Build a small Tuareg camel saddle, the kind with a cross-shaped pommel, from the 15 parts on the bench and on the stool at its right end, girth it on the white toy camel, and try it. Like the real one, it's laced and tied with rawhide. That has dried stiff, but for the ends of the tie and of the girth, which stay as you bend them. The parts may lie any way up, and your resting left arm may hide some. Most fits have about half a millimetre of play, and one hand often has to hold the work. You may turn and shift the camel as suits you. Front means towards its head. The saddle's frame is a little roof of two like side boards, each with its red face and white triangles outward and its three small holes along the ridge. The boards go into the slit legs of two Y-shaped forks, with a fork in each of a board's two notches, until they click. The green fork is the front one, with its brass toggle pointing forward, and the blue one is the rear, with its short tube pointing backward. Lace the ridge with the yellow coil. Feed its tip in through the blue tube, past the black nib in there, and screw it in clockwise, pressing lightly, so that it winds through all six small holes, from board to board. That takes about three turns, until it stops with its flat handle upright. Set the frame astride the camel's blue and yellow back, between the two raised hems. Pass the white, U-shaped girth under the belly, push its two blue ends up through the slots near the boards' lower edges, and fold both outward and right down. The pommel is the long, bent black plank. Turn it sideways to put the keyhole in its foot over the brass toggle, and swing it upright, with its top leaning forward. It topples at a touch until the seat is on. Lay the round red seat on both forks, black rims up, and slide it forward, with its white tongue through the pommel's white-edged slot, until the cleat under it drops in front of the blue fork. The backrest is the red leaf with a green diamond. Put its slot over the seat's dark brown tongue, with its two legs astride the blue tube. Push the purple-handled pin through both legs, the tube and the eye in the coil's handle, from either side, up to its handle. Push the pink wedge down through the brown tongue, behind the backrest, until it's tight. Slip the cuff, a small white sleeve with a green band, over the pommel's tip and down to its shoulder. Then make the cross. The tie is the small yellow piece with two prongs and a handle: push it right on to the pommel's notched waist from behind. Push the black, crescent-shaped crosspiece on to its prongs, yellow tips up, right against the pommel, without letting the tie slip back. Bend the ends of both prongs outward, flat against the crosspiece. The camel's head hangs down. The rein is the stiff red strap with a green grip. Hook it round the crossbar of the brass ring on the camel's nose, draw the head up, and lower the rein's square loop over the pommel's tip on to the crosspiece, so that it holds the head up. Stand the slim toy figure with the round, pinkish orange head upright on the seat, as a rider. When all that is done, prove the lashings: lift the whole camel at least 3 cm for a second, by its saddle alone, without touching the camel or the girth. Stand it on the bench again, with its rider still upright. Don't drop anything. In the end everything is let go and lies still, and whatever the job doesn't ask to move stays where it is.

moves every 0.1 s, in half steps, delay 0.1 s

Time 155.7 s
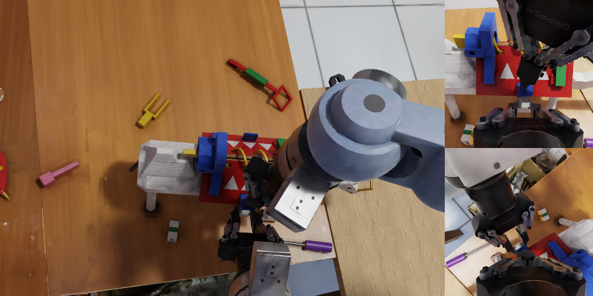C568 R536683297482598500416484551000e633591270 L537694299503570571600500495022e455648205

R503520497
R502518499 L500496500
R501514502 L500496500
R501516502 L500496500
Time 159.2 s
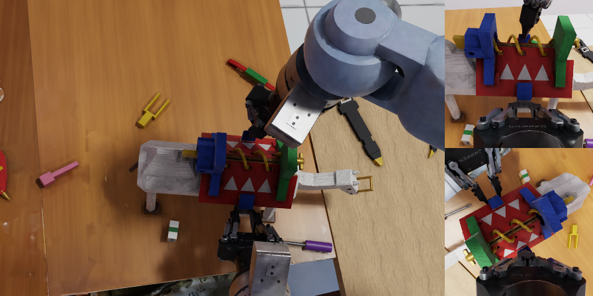C568 R537680324485599507416483551000e622585272 L537694300503570572600501495022e454647206

R503512524
R504518520
R503522518
R504526507
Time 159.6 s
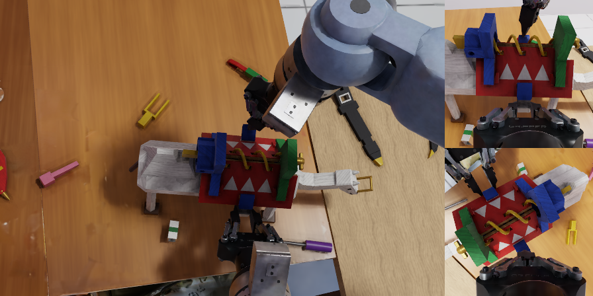C568 R537683328484599507416483551000e620587272 L537694300503570572600501495022e454647206

R503524503
R502518499
R503514497
R501514496
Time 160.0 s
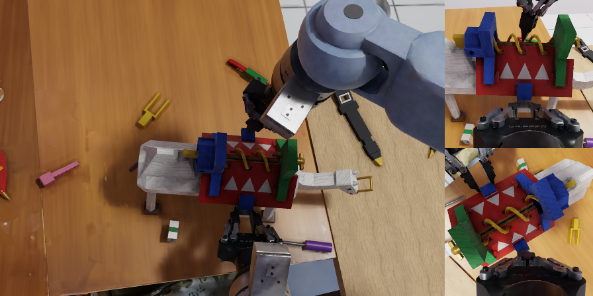C568 R538685328484598507416483551000e619588272 L537695299503570572600501495022e454647206

R502516494
R502514494
R502514492
R501514490
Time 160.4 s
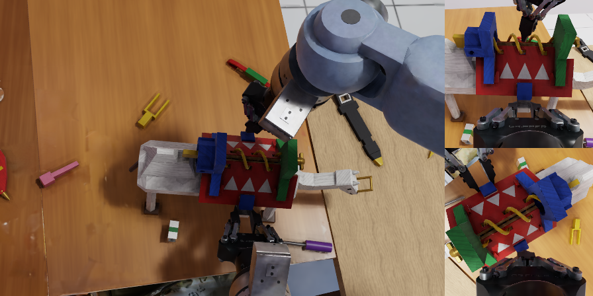C568 R537687328484598508416483551000e619589272 L537695299503570572600501495022e454647206

R501514488
R502510492
R502508492
R502508492
